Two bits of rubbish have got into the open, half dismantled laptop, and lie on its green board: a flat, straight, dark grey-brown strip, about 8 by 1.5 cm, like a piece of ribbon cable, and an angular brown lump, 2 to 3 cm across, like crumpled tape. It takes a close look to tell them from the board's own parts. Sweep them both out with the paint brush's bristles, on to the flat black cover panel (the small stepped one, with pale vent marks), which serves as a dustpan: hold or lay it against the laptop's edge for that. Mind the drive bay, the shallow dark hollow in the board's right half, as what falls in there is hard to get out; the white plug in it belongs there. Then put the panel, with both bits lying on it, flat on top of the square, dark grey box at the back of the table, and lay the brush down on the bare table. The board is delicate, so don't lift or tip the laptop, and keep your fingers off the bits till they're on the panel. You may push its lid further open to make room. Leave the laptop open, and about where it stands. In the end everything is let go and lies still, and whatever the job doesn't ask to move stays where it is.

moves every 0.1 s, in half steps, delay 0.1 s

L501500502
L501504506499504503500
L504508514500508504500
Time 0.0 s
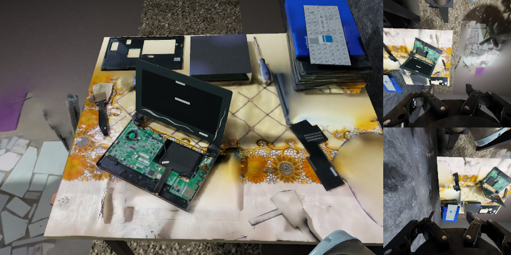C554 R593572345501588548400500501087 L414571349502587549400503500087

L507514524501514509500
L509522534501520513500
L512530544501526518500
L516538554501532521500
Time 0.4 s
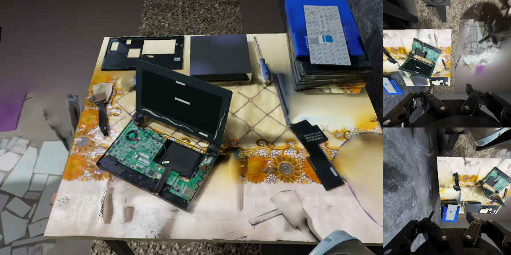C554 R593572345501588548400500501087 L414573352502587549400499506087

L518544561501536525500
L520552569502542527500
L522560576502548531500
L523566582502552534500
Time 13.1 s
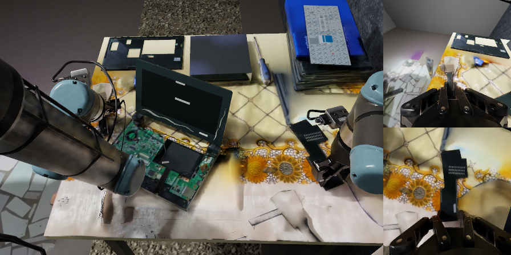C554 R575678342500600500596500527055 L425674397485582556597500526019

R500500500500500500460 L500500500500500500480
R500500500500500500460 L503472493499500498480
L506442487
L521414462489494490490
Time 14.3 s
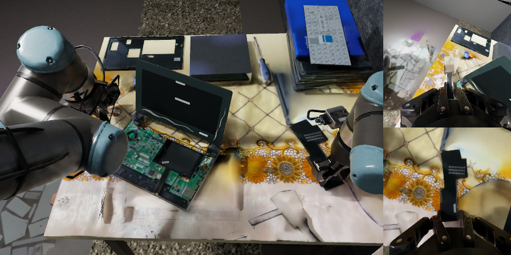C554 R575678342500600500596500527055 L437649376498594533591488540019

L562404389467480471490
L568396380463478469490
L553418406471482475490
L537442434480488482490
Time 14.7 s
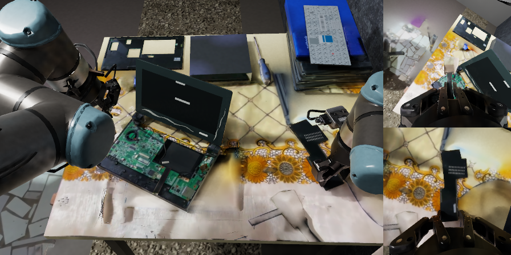C554 R575678342500600500596500527055 L444638363507598520585484550019

L521464462489492490490
L511480479494496494490
L507490491
L504494495
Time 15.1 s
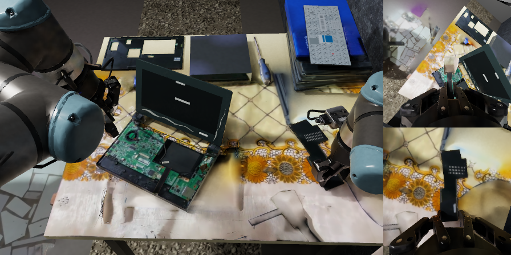C554 R575678342500600500596500527055 L447634358511598515583483553019

L502496499
hold
hold
hold
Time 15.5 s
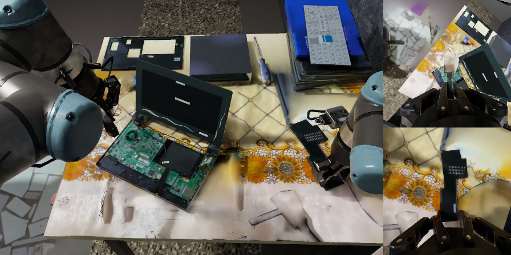C554 R575678342500600500596500527055 L447633358511598515583482553019

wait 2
L512506500498498497490
L544516495489492486490
L591528485475484470490
L641536474461474454490
L684538465445464442490
L709534457432458436490
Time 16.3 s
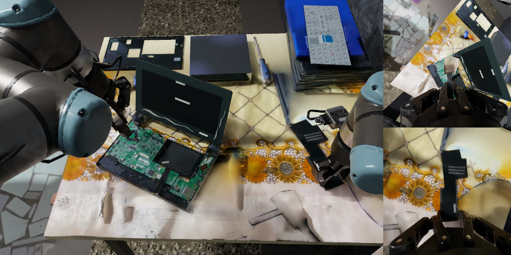C554 R575678342500600500596500527055 L459637356524597506576478561019

L717524450423456434490
L704512451421458438490
L676502456427464448490
L631496466442472460490
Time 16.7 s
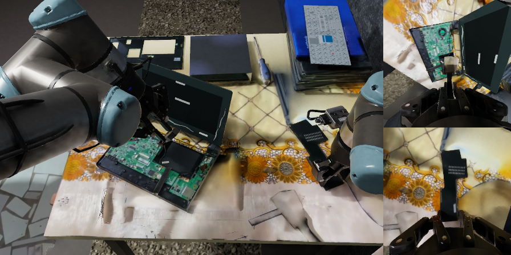C554 R575678342500600500596500527055 L484640350550585484557482580019

L586496477460482475490
L550496486475490485490
L526498494486494492490
L512500497493498497490
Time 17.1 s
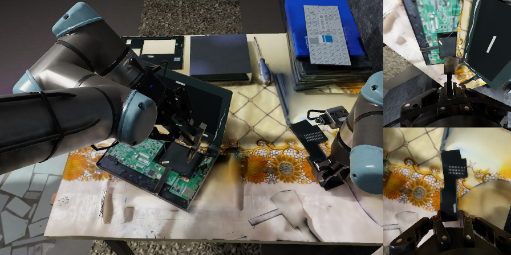C554 R575678342500600500596500527055 L494639348560576475549489586019

L506500499
hold
hold
hold
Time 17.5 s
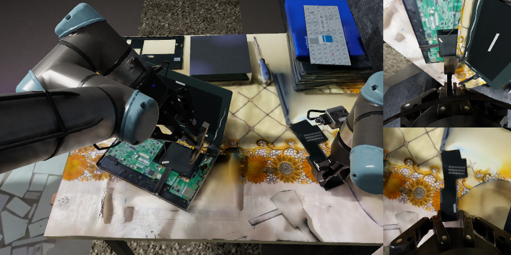C554 R575678342500600500596500527055 L495639348561575474549490587019

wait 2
R500486500
R500472500
R500472500
R499476503
R499486503
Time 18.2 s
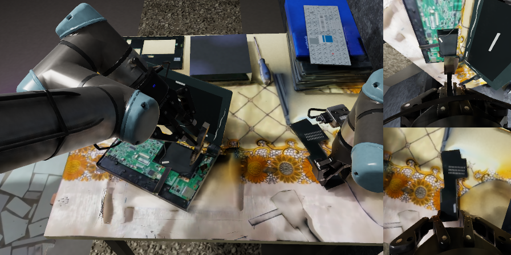C554 R575675342500600500596500527055 L495639348560575474549491587019

R499492503
R501496502
R501496502
hold
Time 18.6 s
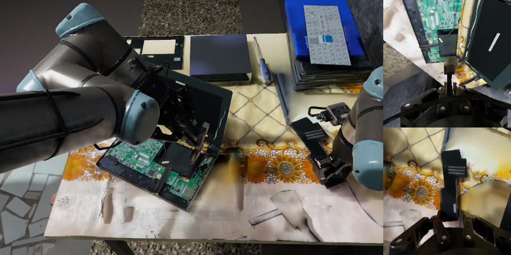C554 R575674342500600500596500527055 L495639348560575474549490587019

hold
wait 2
R477500493500490500490
R421502468500460500490
R352502432500422500490
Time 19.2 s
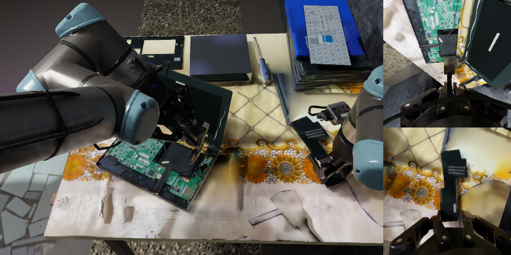C554 R573674342500600500596500529055 L495639348560575474549490587019

R301504393500390500490
R289506367500376500490
R319506372500390500490
R375506402500420500490
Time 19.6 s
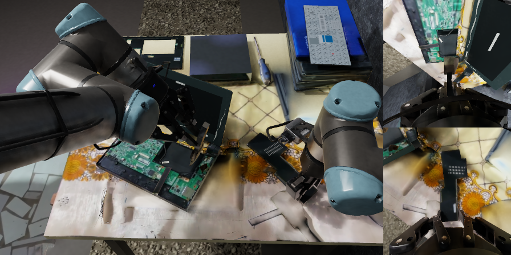C554 R550674330500600500574499567055 L495639348560575474549490587019

R424504436500452500490
R461504462500474500490
R482502481500488500490
R491502489500494500490
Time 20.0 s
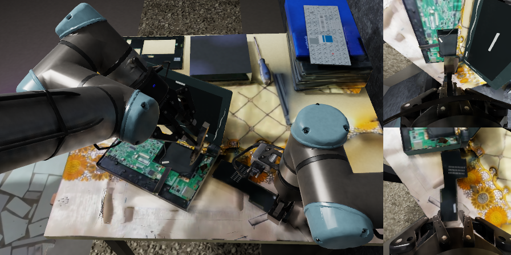C554 R542675323500600501559499581055 L495639348561575474549490587019

R497502495
R498502497
hold
hold
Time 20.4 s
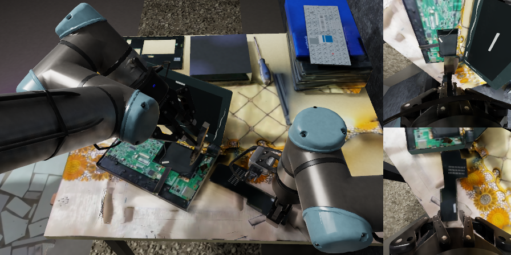C554 R541675322500600501558499582055 L495639348561575474549490587019

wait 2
R497500502 L503504498
R491502505 L506510499
R485502506 L511514498
R482500509 L512518497
R486500508 L516520495
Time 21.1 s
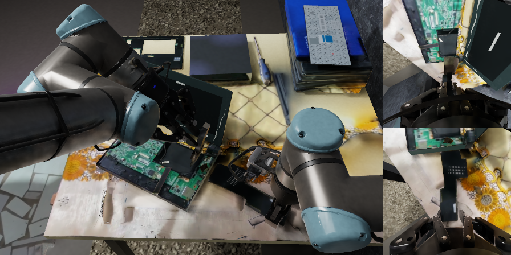C554 R540675322500600500558499581055 L496640348561575474549490587019

R490500506 L519520493
R494500506 L522516489
R498500504 L525514487499500498490
R498498504 L529510485
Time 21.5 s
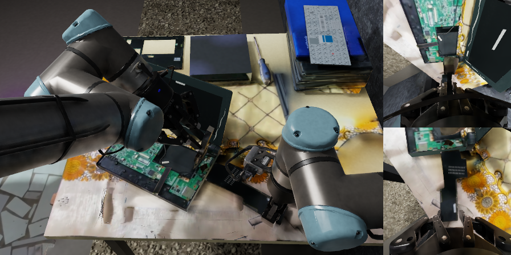C554 R539675322500600500558499581055 L498642347561575474549490587019

L530508484498500497490
L534504482497500495490
L534504482496502493490
L535504481493502488490
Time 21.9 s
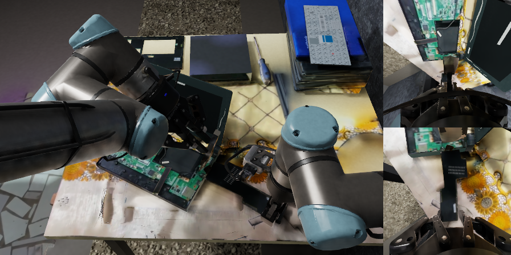C554 R538675323500600501558499581055 L501643345562574474549490587019

L535504481491502485490
L535502481490502483490
L535502481489502481490
L529500485491502485490
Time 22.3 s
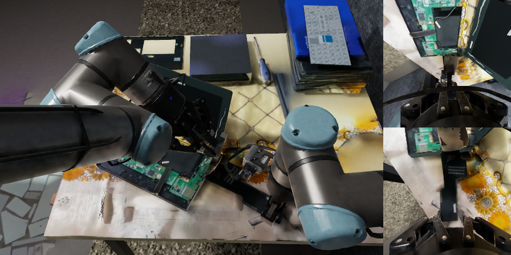C554 R538675323500600501558499581055 L506643343566569471549490587019

L527500486492502486490
L524500486493502488490
L524500486493502488490
L519502489495502491490
